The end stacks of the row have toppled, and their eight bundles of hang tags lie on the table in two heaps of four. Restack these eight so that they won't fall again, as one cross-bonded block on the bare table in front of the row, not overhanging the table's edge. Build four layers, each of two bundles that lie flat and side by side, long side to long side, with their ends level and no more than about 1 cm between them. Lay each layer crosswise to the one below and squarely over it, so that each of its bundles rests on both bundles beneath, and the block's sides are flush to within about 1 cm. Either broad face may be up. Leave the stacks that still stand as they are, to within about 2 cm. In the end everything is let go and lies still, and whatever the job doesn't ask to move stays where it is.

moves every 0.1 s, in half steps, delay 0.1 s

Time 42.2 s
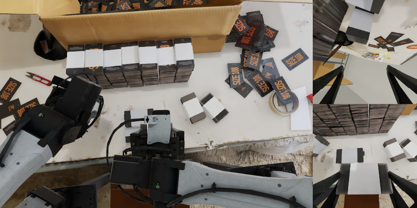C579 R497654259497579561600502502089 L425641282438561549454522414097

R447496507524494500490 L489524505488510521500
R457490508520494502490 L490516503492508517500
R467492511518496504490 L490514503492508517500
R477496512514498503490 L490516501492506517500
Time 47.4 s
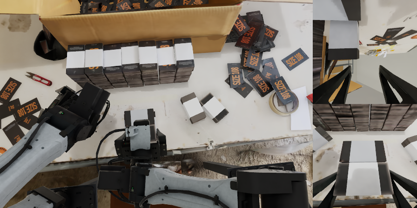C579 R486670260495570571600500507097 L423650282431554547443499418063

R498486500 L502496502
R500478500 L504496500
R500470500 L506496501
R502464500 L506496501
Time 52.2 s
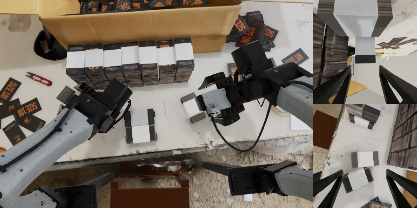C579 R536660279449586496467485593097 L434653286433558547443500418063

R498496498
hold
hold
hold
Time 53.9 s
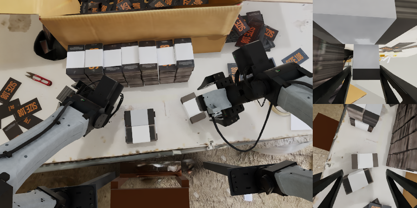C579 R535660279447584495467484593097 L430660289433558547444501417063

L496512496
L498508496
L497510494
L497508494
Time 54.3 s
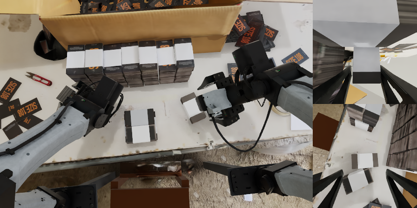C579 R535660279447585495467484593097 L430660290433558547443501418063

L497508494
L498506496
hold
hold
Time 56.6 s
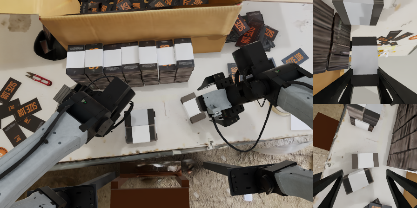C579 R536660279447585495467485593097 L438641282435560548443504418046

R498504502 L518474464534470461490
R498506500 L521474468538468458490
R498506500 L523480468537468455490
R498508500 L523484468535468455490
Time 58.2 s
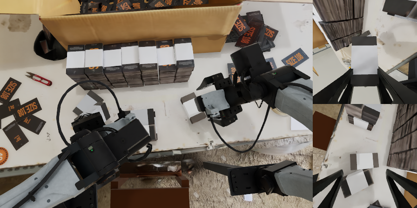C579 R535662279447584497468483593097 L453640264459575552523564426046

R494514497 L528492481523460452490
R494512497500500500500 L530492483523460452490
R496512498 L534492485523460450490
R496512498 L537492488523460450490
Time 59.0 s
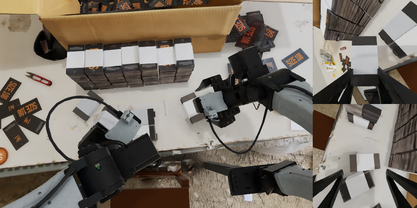C579 R534664279446584497468483593097 L462642259471580553568556453046

R496512498 L544488500519460448490
R496512498 L546490501517460447490
R496510498 L546490503518460445490
R496510498 L548492503518460445490
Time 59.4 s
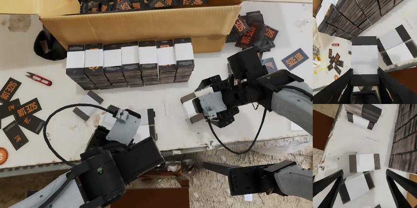C579 R534665279446584498468482593097 L467643258478582553586542470046

R496510498 L548494503515460447490
R496512498 L546498503513460447490
R496512498 L542504502511460449490
R496512498 L540508502509460451490
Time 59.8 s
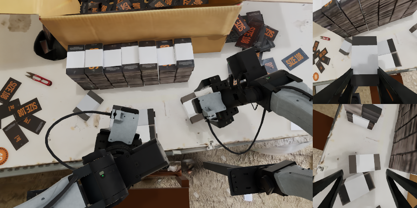C579 R534666279446584498468482593097 L472644258486583555597523489046

R496510498 L532504501508470461490
R498508498 L528504503507480471490
R498508498 L524506502506488480490
R498508496 L522508502506492484490
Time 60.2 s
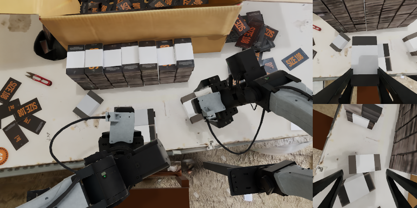C579 R533666279446584498468482593097 L475647258492583555600508503046

R498508496 L520508502505494486490
R498504498 L518510502505494488490
L518510502505494490490
L518506502505496490490
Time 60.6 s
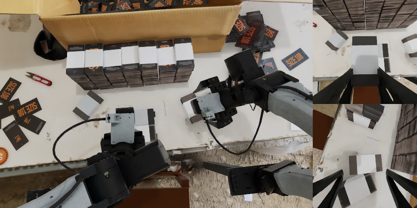C579 R533667279447584497468483593097 L477649258493583555600504506046

L516500504505498492490
L512494503505498492490
L512492503505498494490
L510492501505498494490
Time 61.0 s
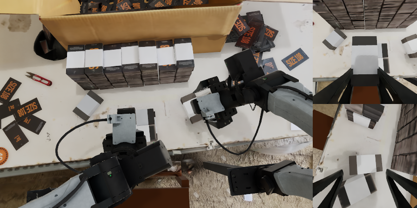C579 R533667279447584497468483593097 L477651258494583555600503507046

L510492501
L508492503
L506492505
L504494504
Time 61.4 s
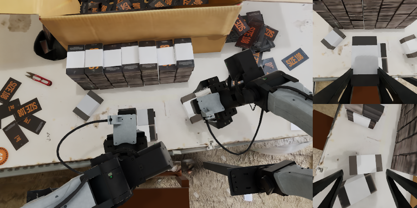C579 R533667279447584497468483593097 L478651258495583556600501508046

L502494504
L502494504
L500494504
L500494504
L500494502
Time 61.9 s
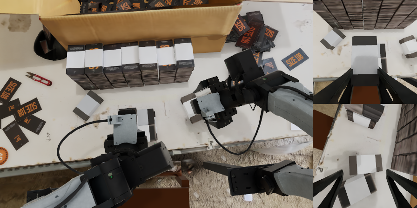C579 R533667279447584497468483593097 L479651258495583556600500508046

L500494502
L502496502
hold
hold
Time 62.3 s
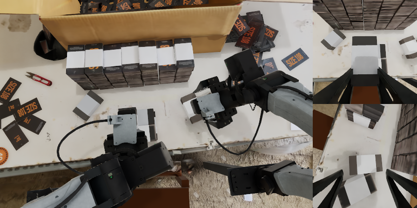C579 R533667279447585497468483593097 L479650258495582557600500508046

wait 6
R496508504502500500500 L500502502
R491518505 L502504504
R492524503 L502512502
R494526501 L502520502
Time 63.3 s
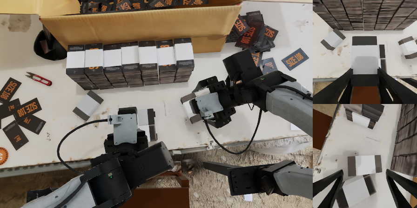C579 R532668279447584497467483593097 L479650258495582557600500508046

R493522505 L500530502
R491518513 L496540500
R490516515 L492550497497500506490
R492510515500500500500 L490552497497500506490
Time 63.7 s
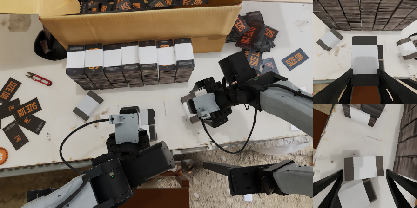C579 R531672280447585496467484593097 L480652259497582558600498508046

R492502515 L490540497497500506490
R493502509494498499500 L492536499
R496506504488496497500 L492536499
R496512496482494494500 L490540497
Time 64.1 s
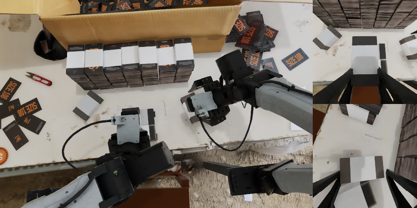C579 R530674281448585494467486593097 L481655259497582558600498508046

R497514492483494492500 L488534497497500506490
R497512490482492494500 L488526497
R497512490480490494500 L488520497
R499510492482492494500 L486522497497500506490
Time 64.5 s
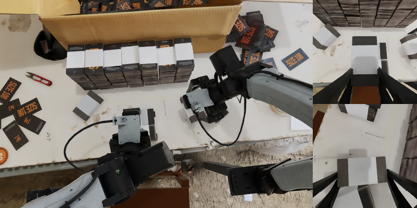C579 R530677282451586486465495594097 L481657259497582558600498508046

R499504490488494497500 L484522494497500506490
R499498488494494499500 L484522494497500508490
R501496490 L486518495497500506490
R501496490 L494510499
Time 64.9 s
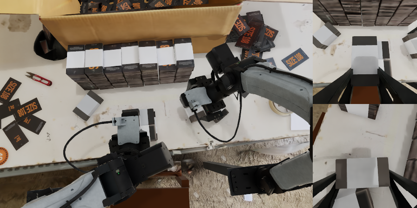C579 R529678282453586482464500593097 L480659258496582557600499508046

R501496492 L496504500
R501496492
R501496494
R501498494
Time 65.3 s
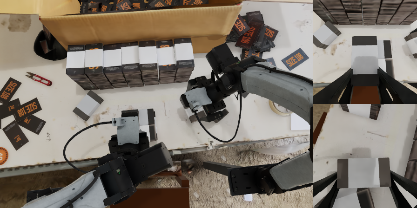C579 R530678281454586481463501593097 L479660258495582557600500508046

R498498496
hold
hold
hold
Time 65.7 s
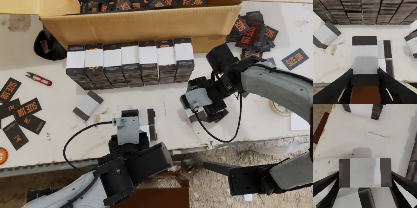C579 R530678280454586480462502592097 L479660258495582557600500508046

hold
R500500500500502500478 L500500500500500500534
R500500502500502500478 L500500500500500500534
R500500500500502500487 L500500500498502500523
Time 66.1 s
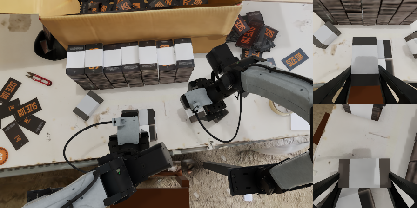C579 R529677280454586479462502592089 L479660258495582557600500508068

R500500500500502500487
R500500500500500500487
hold
R498486500 L500486498
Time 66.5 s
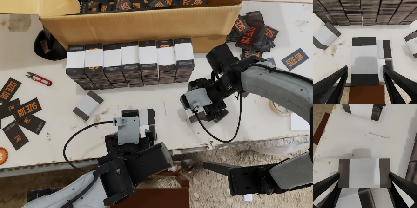C579 R529677280454586479462502592089 L479660258495582557600501507079

R494472497 L500470498
R489442493500504500490 L494438501498506500500
R483412492502510500490 L489406505496514498500
R482390494504516500490 L468418515496524496500
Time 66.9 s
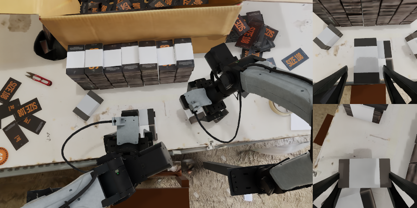C579 R528675279454586478462503592089 L478656259495582557600502505079

R486386495502522500490 L446448521494532499500
R495400491498524498490 L434482517492536503500
R489412485496526498490 L436510516491544505500
R480414482496526498490 L446520519494550501500
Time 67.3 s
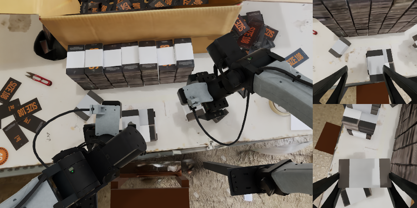C579 R525659279451586484469500595089 L468647263501582557600501497079

R477422486498524498490 L460520520496548498500
R459438484500526498490 L470518523500550496500
R444458480500528498490 L473516527503554492500
R436470477502528498490 L473514529505552490500
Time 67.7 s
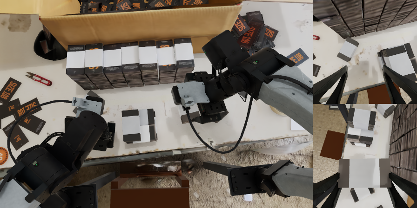C579 R519649275450586486478503597089 L455653267507585552598503482079

R425474484506528501490 L473510531509554489500
R420474496510528505490 L477508534511558489500
R419474502511526507490 L478508534513556489500
R421480506513522509490 L486510535517556488500
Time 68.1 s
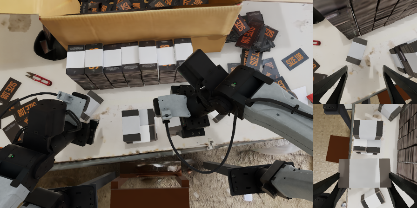C579 R509649266453587486485508599089 L443658271515586549594502467079

R428490513511518507490 L495514532517554488500
R438498516511514507490 L499514530517548488500
R446498519511512507490 L505506531517544490500
R456492522513510509490 L511496527517536490500
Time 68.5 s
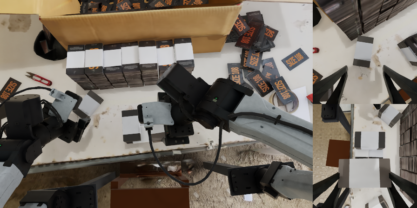C579 R500650262453588488489507599089 L436663274526585546587500452079

R463492524513508509490 L516496524517528490500
R467496527511508509490 L518496522515520489500
R471500525511506507490 L518500520513514489500
R474502523511506507490 L516504520509510491500
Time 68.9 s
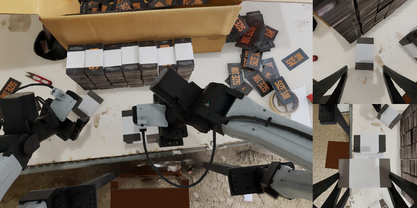C579 R497651262453588490491507599089 L436665276531583546582501443079

R476502522511504507490 L514502520509508491500
R478504520511504509490 L512502519509508491500
R480506520511504507490 L512500517509508489500
R484506519509504507490 L513496515509506489500
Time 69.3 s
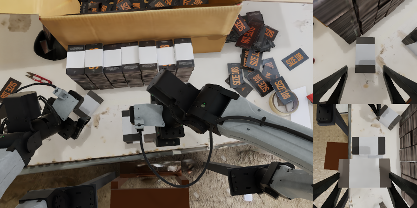C579 R496652262452587491492506599089 L436668277532583546581502441079

R486502519510504505490 L515492514509506489500
R488500519510504505490 L515488512507506491500
R488500517510504505490 L515488510507506491500
R488500517510504505490 L515488510505506490500
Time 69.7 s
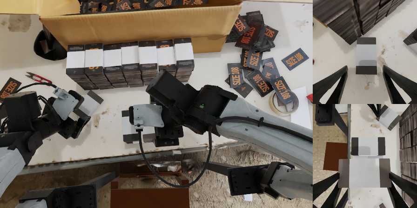C579 R495653263452587492492505600089 L435669278532582547580502441079

R490500515508504505490 L515488508505504490500
R493498511506502503490 L511490507505504490500
R497498506 L509490507505502494500
L506494505
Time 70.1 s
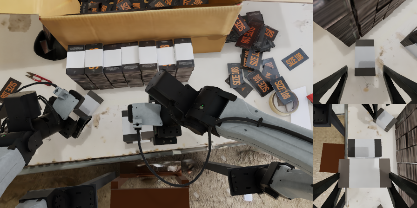C579 R494653265450586495493501600089 L437668278536581547579501439079

L502496504
hold
hold
hold
